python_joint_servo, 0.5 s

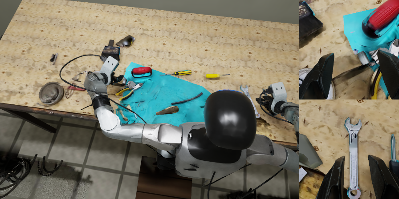R joints 10 -72 -31 -27 71 64 14, 255 -259 80, 62 25 -75, 36 -93 -1, 27. L joints -3 90 5 30 -50 19 -62, 286 383 89, 66 -31 -68, -46 -89 -4, 52. Camera -138 174 860, 38 5 -92, 14 -99 0
right.servo_j([0.175, -1.248, -0.533, -0.472, 1.247, 1.125, 0.244])
right.gripper.move(0.027)
left.servo_j([-0.048, 1.573, 0.089, 0.517, -0.866, 0.330, -1.074])
left.gripper.move(0.052)

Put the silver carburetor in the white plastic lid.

right.gripper.move(0.028)
left.servo_j([-0.793, 1.435, -0.469, 0.835, -0.253, 0.021, -1.584])
